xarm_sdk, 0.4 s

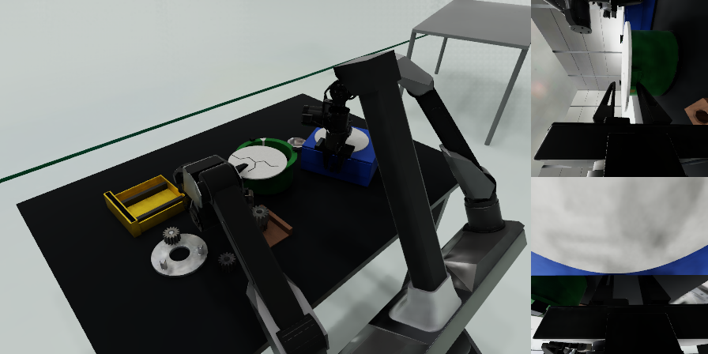R 345 -170 57, 3 -6 -100, -93 -37 -1, 32. L 451 84 103, 17 -99 -1, 0 1 -100, 32. Camera -218 593 694, 61 -53 -59, -66 -75 0
right.set_servo_cartesian([344.6, -170.1, 56.9, -179.4, -4.0, -68.5])
right.set_gripper_position(287)
left.set_servo_cartesian([451.1, 84.0, 102.8, -90.7, 0.0, -170.3])
left.set_gripper_position(290)

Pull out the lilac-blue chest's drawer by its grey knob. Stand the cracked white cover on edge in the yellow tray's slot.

right.set_servo_cartesian([344.1, -170.1, 55.2, -179.6, -3.5, -68.4])
right.set_gripper_position(0)
left.set_servo_cartesian([452.1, 84.3, 101.5, -90.8, 0.0, -170.3])
left.set_gripper_position(0)
